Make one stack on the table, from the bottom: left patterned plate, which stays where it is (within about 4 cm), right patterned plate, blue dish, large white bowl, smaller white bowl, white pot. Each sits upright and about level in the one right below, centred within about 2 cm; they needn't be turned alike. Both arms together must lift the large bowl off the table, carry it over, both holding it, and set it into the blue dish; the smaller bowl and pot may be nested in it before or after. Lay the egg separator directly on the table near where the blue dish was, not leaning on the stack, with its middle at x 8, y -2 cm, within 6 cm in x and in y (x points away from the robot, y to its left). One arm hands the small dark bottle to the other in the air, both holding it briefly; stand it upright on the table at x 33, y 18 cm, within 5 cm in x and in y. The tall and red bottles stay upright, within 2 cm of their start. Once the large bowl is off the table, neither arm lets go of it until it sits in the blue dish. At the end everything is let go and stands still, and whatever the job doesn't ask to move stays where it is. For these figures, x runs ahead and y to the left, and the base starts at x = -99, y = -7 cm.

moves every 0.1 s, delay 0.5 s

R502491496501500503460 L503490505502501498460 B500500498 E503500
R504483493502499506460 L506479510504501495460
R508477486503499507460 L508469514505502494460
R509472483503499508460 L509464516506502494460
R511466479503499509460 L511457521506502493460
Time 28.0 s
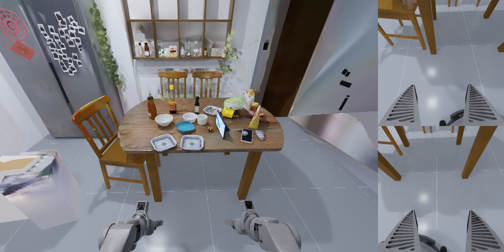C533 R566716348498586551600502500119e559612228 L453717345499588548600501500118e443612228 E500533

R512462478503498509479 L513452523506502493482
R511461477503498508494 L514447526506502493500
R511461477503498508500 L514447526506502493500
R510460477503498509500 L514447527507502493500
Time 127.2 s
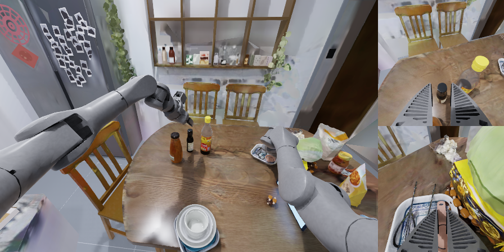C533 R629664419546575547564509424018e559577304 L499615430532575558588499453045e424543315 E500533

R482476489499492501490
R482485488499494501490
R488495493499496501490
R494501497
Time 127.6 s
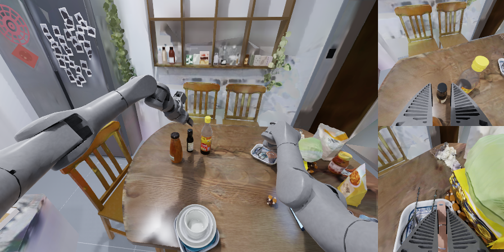C533 R628654418545575548565509425018e557578302 L499615430532575558588499453045e424543315 E500533

R497502499
R498502500
R498502500
hold
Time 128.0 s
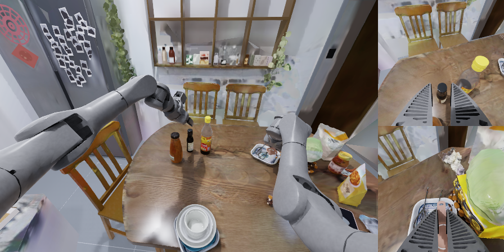C533 R622646415541576551571508430018e555582299 L499615430532575558588499453045e424543315 E500533

hold
hold
hold
hold
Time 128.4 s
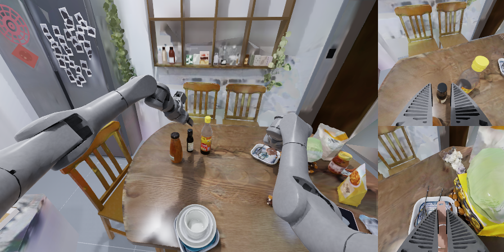C533 R622647415540576551572508431018e554582299 L499615430532575558588499453045e424543315 E500533

R502498500501500499490e501503498
R506491502503499497490e505509493
R511482503505497495490e513516486
R512475503507495494490e520523479
R505473501508491492490e526528471
R487477499507487491490e530531463
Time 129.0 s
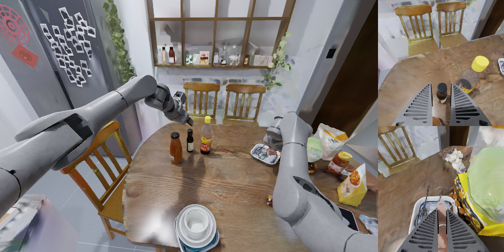C533 R622647415540576551572508431018e556584297 L499615430532575558588499453045e424543315 E500533

R462487493505482492490e534530457
R440501482503478493490e536528451
R421517468499475495490e537523448
R407534451495473498490e537517448
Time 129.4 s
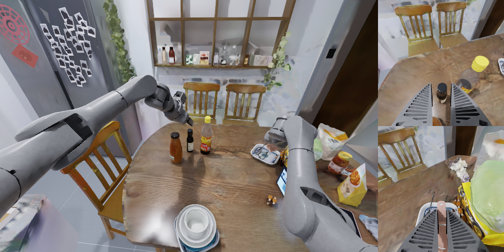C533 R621637418539568562579509440018e562591290 L499615430532575558588499453045e424543315 E500533

R404544435492473500490e535511450
R410548424489475501490e531506454
R424544423489479502490e527501462
R446534435491485502490e521499470
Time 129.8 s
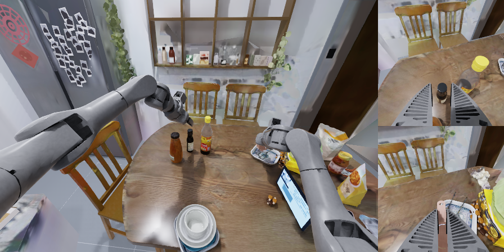C533 R593637413521563575595505469019e574601272 L499615430532575558588499453045e424543315 E500533

R470520459495492501490e512499482
R491506485498497500490e505499492
R500499498
R502498502
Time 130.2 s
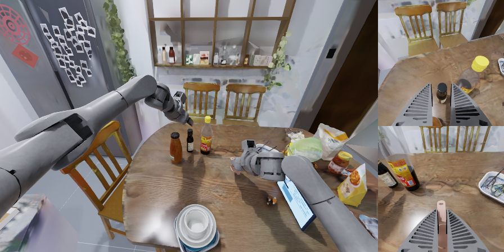C533 R553655384491573568600507505019e585605256 L499615430532575558588499453045e424543315 E500533

R503497503
R503497503
R503497503
R502498503
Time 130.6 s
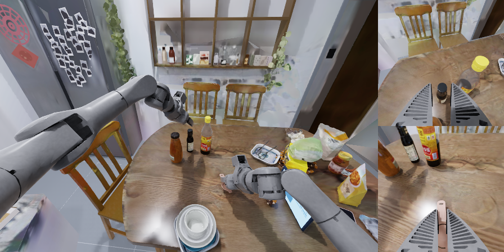C533 R544661373485576563599509513019e590605250 L499615430532575558588499453045e424543315 E500533

R501498502
R501498501
hold
hold
hold
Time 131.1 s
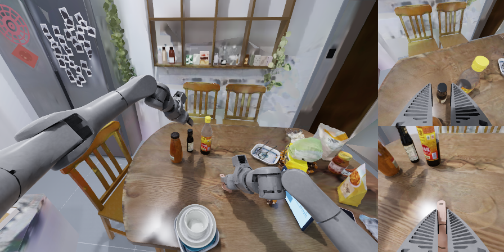C533 R545661373485576563599509513019e590605250 L499615430532575558588499453045e424543315 E500533

hold
R500506501
R499511501
R499512501
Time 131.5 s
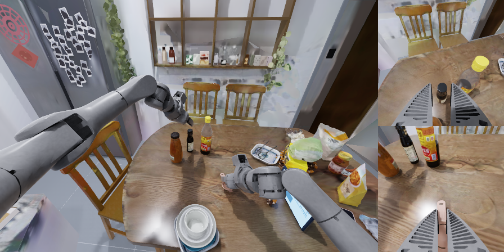C533 R545660374486576563599508513019e590605250 L499615430532575558588499453045e424543315 E500533

R500510500
R500508500
R499507499
R499505499
R499503499
R499503499500500500516
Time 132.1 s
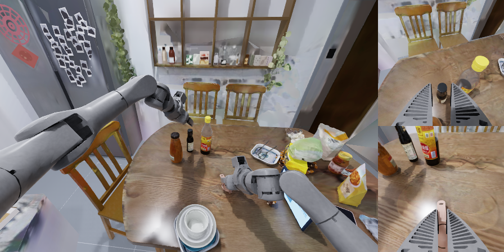C533 R545664374486576563599508513019e590605249 L499615430532575558588499453045e424543315 E500533

R499503498500500500516
R499503498500500500515
hold
hold
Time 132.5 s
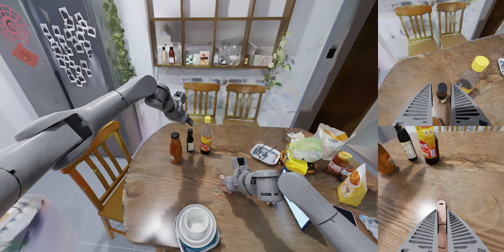C533 R545665375486576563599508513019e590605249 L499615430532575558588499453045e424543315 E500533

hold
hold
R500497500
R501494500
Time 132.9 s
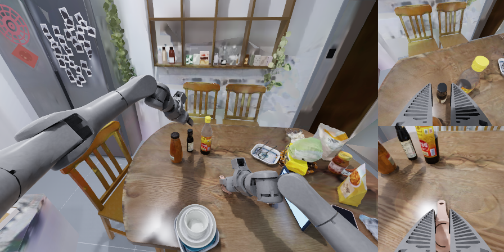C533 R545665374486576563599508513033e590605249 L499615430532575558588499453045e424543315 E500533

R504487500
R508483499
R514478498500500500506
R519476496500500500506
R527473495
R532471493
R533474493e532482499
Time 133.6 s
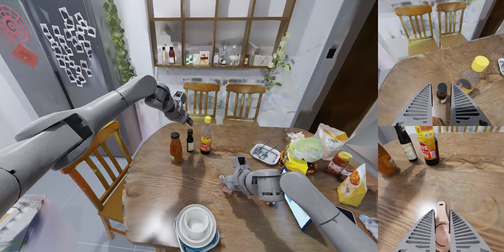C533 R546661374486576564599508512033e591604249 L499615430532575558588499453045e424543315 E500533

R531478493e536478498
R529482497
R520486497
R508493497
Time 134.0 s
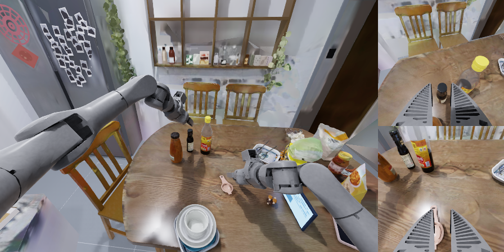C533 R557650373485575564599509512038e597601249 L499615430532575558588499453045e424543315 E500533

R501499498e509493500
R498500498e508494500
hold
hold
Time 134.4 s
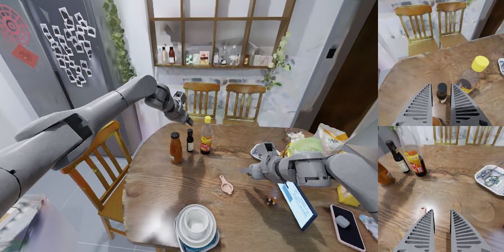C533 R567642371486576564599508512038e606595248 L499615430532575558588499453045e424543315 E500533

R498499500
hold
hold
hold
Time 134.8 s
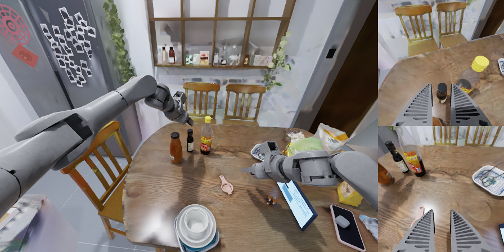C533 R568642371486576564599508512038e609593248 L499615430532575558588499453045e424543315 E500533

hold
hold
hold
hold
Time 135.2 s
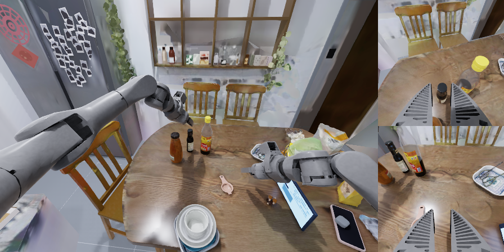C533 R568642371486576564599508512038e609593248 L499615430532575558588499453045e424543315 E500533

hold
hold
hold
hold
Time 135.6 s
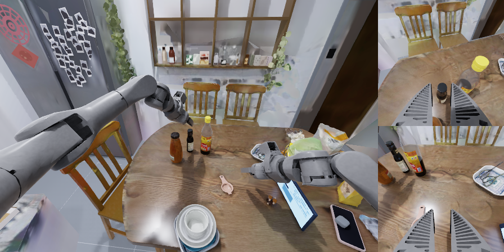C533 R568642371486576564599508512038e609593248 L499615430532575558588499453045e424543315 E500533

hold
hold
hold
hold
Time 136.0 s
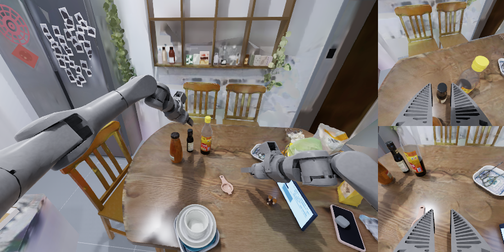C533 R568642371486576564599508512038e609593248 L499615430532575558588499453045e424543315 E500533

done
